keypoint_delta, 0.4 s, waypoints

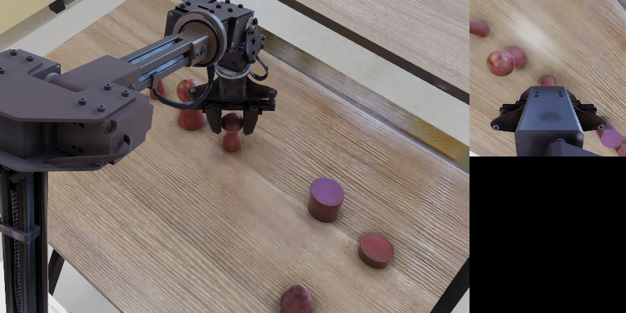R -3 532 434, 0 100 2, 100 0 -2, 27. Camera 586, 0 81 58, 100 0 0

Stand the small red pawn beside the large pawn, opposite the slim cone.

R503505498474499498522501498
